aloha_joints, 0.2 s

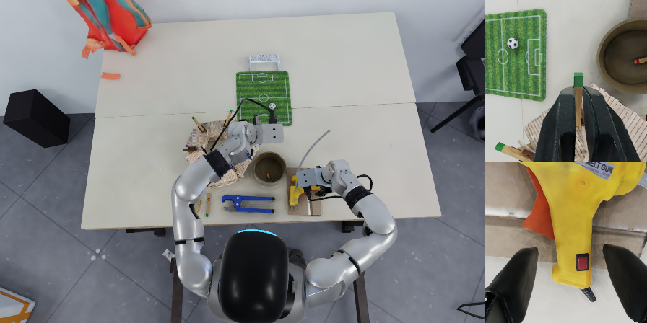R joints -75 -64 77 10 14 15 65, 292 -184 25, -4 17 -98, 98 18 -1, 51. L joints -109 34 -78 29 -31 49 -56, 385 5 168, 33 -34 -88, -94 -11 -31, 6. Camera 26 35 998, 32 2 -95, 6 -100 0
[-1.896, 0.593, -1.366, 0.500, -0.540, 0.852, -0.980, 0.08, -1.312, -1.125, 1.352, 0.167, 0.248, 0.258, 1.141, 0.62]

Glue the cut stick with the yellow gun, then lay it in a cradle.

[-1.919, 0.526, -1.380, 0.626, -0.539, 0.924, -0.998, 0.00, -1.312, -1.125, 1.352, 0.169, 0.248, 0.256, 1.141, 0.64]
